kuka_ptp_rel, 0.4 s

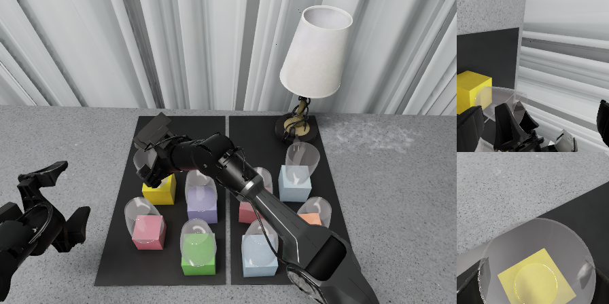R joints 45 133 -141 15 52 -15, 396 187 146, 37 67 -64, 88 -48 0, 75. L joints 9 45 -48 -24 32 -78, 260 296 236, 94 -6 -34, 35 16 92, 99. Camera -22 4 699, 63 1 -77, 1 -100 0

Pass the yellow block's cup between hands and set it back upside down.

R: PTP_REL {A1 -1.15, A2 -5.01, A3 4.94, A4 3.39, A5 -4.76, A6 8.80}
R: GRIP(68.3)
L: PTP_REL {A1 -4.02, A2 1.40, A3 -1.93, A4 1.90, A5 0.06, A6 -3.26}
L: GRIP(99.8)
